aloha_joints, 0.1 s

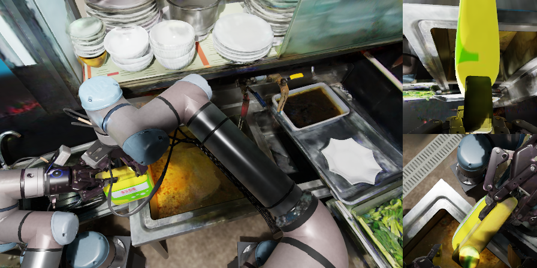R joints 140 -89 73 -76 -86 81, 206 167 449, -3 6 -100, 52 86 4, 87. L joints 91 -149 139 -118 -148 48, 189 216 415, 33 -85 -41, 93 37 0, 30. Camera -88 -48 1087, 55 0 -83, 4 -100 3
[1.581, -2.600, 2.433, -2.068, -2.585, 0.841, 0.34, 2.440, -1.548, 1.272, -1.325, -1.507, 1.421, 1.00]

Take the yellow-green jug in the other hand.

[1.581, -2.600, 2.433, -2.068, -2.585, 0.841, 0.00, 2.438, -1.540, 1.254, -1.298, -1.527, 1.259, 1.00]
